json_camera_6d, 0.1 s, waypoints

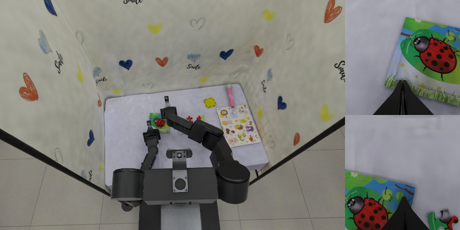R -29 -10 1408, -7 5 100, 99 -15 8, 0. L -137 107 1380, -11 -28 95, 98 -19 6, 3. Camera 1271, -2 -49 -87
{"right": {"position": [-0.029, -0.010, 1.408], "rotation": [-0.157, -0.987, 0.038, 0.985, -0.154, 0.076], "gripper": 0.000}, "left": {"position": [-0.137, 0.107, 1.380], "rotation": [-0.163, -0.942, -0.294, 0.981, -0.188, 0.056], "gripper": 0.003}}

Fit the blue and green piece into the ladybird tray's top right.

{"right": {"position": [-0.029, -0.012, 1.408], "rotation": [-0.161, -0.987, 0.023, 0.985, -0.159, 0.072], "gripper": 0.000}, "left": {"position": [-0.147, 0.112, 1.382], "rotation": [-0.150, -0.944, -0.293, 0.980, -0.181, 0.081], "gripper": 0.002}}
